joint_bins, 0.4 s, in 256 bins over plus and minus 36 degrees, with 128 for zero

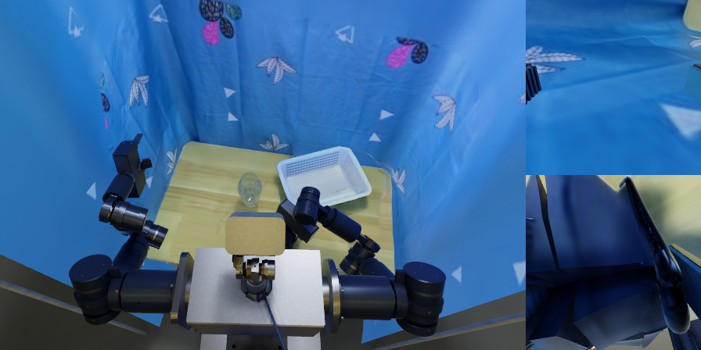R joints 137 -101 34 89 46 -113 -62, 308 -107 60, -8 17 -98, -69 -73 -7, 63. L joints 31 91 -63 -134 7 127 68, 465 405 406, 93 3 -37, -37 1 -93, 92. Camera -171 -23 1284, 53 2 -85, 3 -100 -1

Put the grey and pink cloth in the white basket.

185 108 168 154 173 77 187 171 128 128 128 128 128 128 128 252
